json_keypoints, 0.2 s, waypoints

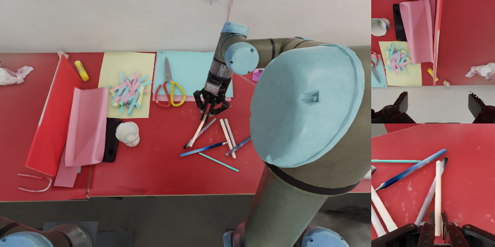R 421 -104 17, -50 25 -83, 44 90 0, 11. L 372 380 406, 45 1 -89, 1 100 1, 87. Camera 70 -22 754, 41 -1 -91, -2 -100 1
{"right": {"points": [481.5, -133.5, 116.0, 414.1, -117.7, 16.8, 427.9, -89.8, 16.7]}, "left": {"points": [318.1, 378.7, 513.6, 372.7, 433.2, 407.1, 371.3, 325.9, 405.6]}}

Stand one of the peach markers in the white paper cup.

{"right": {"points": [481.4, -133.5, 127.8, 416.3, -113.0, 28.5, 425.4, -94.6, 28.5]}}
